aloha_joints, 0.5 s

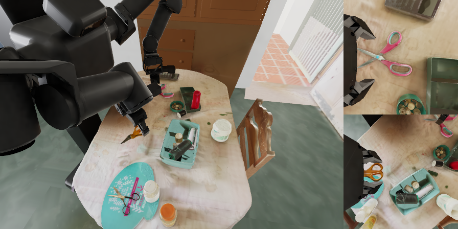R joints 64 -145 -64 -130 -140 52 -43, 268 -72 155, 9 8 -99, 90 -43 4, 58. L joints 39 133 -30 -156 156 -32 21, 132 324 28, 0 0 -100, 55 -84 0, 106. Camera 543 -421 695, -25 64 -73, 93 38 1
[0.683, 2.321, -0.519, -2.717, 2.721, -0.554, 0.368, 1.00, 1.125, -2.537, -1.112, -2.265, -2.437, 0.904, -0.758, 0.55]

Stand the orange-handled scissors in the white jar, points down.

[0.683, 2.321, -0.519, -2.717, 2.721, -0.554, 0.368, 1.00, 1.401, -2.667, -1.312, -1.968, -2.018, 0.666, -0.648, 0.16]
